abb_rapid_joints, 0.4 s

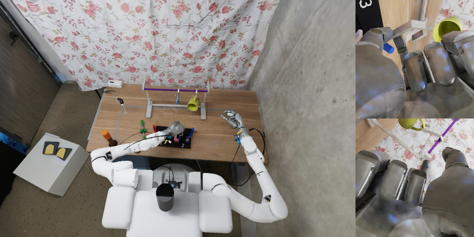R joints -116 -60 45 -126 50 -2 -1, 488 -316 348, 42 86 -29, -82 49 30, 28, tips -62 -142 236, -58 -178 236, -29 -143 139, -8 -144 135, 11 -149 126. L joints 22 57 73 -125 79 10 -12, 476 -27 129, 60 1 -80, 58 -69 42, 3, tips -57 160 215, -58 172 217, -33 154 124, -12 156 120, 8 162 113. Camera -193 -43 1420, 51 2 -86, 5 -100 0
T_ROB_R: MoveAbsJ [-115.5,-60.3,45.1,-125.9,50.0,-2.5,-0.5], vmax, fine, tool0;
T_ROB_R: g_MoveTo 27.7;
T_ROB_R: Set_thumb [-61.9,-141.9,236.1];
T_ROB_R: Set_index [-57.6,-177.8,236.2];
T_ROB_R: Set_middle [-28.9,-142.6,139.0];
T_ROB_R: Set_ring [-8.2,-143.6,134.6];
T_ROB_R: Set_little [11.4,-148.9,126.0];
T_ROB_L: MoveAbsJ [22.1,56.7,72.7,-124.9,78.8,10.4,-12.3], vmax, fine, tool0;
T_ROB_L: g_MoveTo 2.7;
T_ROB_L: Set_thumb [-57.1,160.0,215.4];
T_ROB_L: Set_index [-57.6,171.7,217.0];
T_ROB_L: Set_middle [-33.0,153.5,123.6];
T_ROB_L: Set_ring [-11.8,156.0,119.8];
T_ROB_L: Set_little [8.1,161.5,112.5];

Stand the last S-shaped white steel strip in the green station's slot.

T_ROB_R: g_MoveTo 30.0;
T_ROB_R: Set_thumb [-61.6,-142.4,235.9];
T_ROB_R: Set_index [-57.3,-177.0,236.0];
T_ROB_R: Set_ring [-8.3,-143.8,134.5];
T_ROB_L: MoveAbsJ [16.1,60.3,73.8,-123.3,88.6,0.8,-5.9], vmax, fine, tool0;
T_ROB_L: g_MoveTo 0.0;
T_ROB_L: Set_thumb [-57.3,159.7,215.6];
T_ROB_L: Set_ring [-11.8,155.9,119.8];
